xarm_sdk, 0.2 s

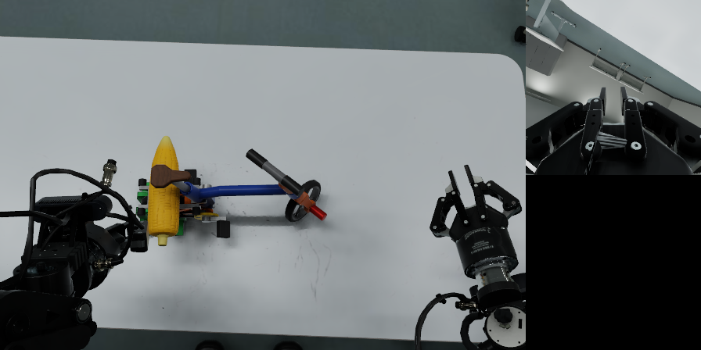R 429 -339 179, 94 7 -33, -22 87 -45, 22. L 344 201 205, 51 1 -86, 3 -100 1, 62. Camera 158 -27 1044, 30 0 -95, 1 -100 0
right.set_servo_cartesian([428.6, -338.9, 179.3, -126.5, 56.4, -117.6])
right.set_gripper_position(216)
left.set_servo_cartesian([343.6, 201.3, 205.1, 179.2, -30.6, 2.2])
left.set_gripper_position(602)

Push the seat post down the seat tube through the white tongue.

finish()
